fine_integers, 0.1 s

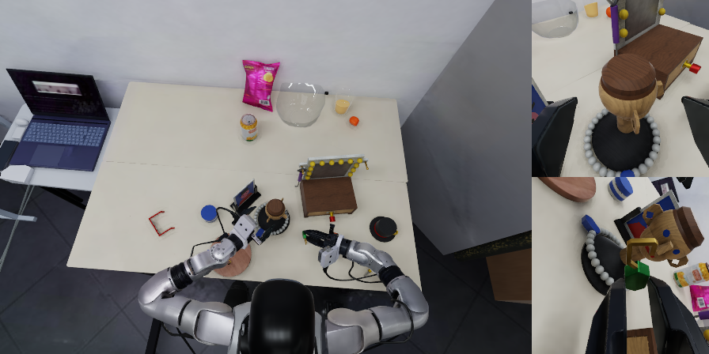R 256 -86 113, 31 90 -32, 64 5 76, 15. L 288 57 163, 73 -63 -27, -66 -75 0, 76. Camera 56 42 1001, 40 2 -92, 7 -100 1
25628,-8607,11340,-11170,-21373,-17198,1524,28791,5713,16294,20695,-7759,15743,7594

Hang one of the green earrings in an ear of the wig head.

25637,-8604,11348,-11141,-21367,-17177,0,29437,5157,15979,20726,-7697,15730,7739
